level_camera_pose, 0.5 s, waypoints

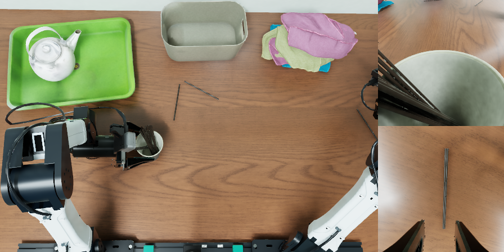R 564 819 326, 0 100 0, 91 0 41, 23. L -81 840 230, 97 23 7, 7 0 -100, 66. Camera 904, 3 94 33, 100 -3 0
R641705331500600500591500541023 L480710308597523507507500400066

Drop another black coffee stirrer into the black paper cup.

R643717332501600500591499541024 L480710307597523507507500400065
